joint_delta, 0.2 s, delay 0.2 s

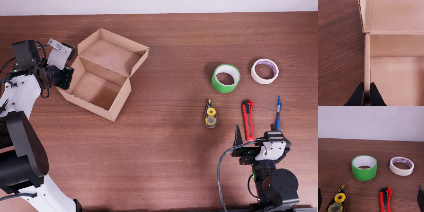R joints 5 0 4 -13 6 -1, 235 -241 175, 99 0 -16, 1 -100 3, 94. L joints 14 113 76 -23 24 35, 472 306 89, 56 -28 -78, -45 -89 0, 5. Camera 31 27 897, 36 -1 -93, -2 -100 0

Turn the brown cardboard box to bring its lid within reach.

L481386371584367299495
